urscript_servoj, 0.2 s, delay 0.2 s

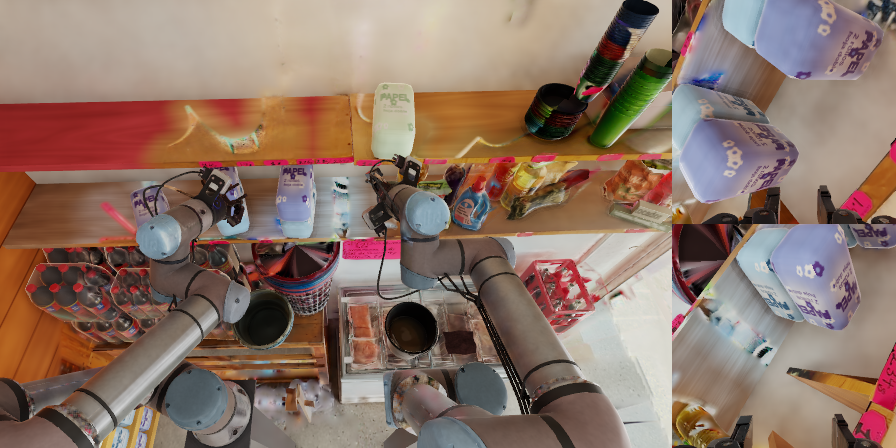R joints 91 -111 133 -161 -79 61, 473 -111 337, 74 21 -64, 48 50 72, 57. L joints 64 -115 141 -174 -84 46, 474 250 338, 80 -29 -52, 59 49 64, 28. Camera -160 0 1096, 57 0 -82, -2 -100 -1
servoj([1.5967, -1.9338, 2.3143, -2.8176, -1.3723, 1.0570]) # right
rq_move(88) # right
servoj([1.1232, -2.0022, 2.4612, -3.0412, -1.4702, 0.7959]) # left
rq_move(172) # left

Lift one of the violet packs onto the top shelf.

servoj([1.6868, -1.8428, 2.3272, -2.9852, -1.4319, 1.2410]) # right
rq_move(102) # right
servoj([1.0931, -1.9423, 2.4741, -3.1358, -1.4565, 0.9182]) # left
rq_move(205) # left
